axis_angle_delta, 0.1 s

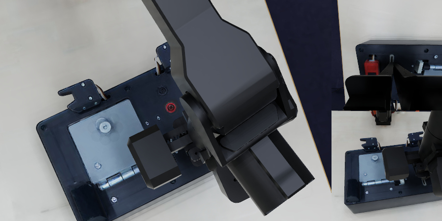R 312 108 97, 1 0 -100, 18 -98 0, 0. Camera 405 27 764, -21 6 -98, 28 96 0

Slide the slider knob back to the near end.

position: -0.6 -0.1 -0.1; rotation: 0.02 0.80 -0.60 0.3
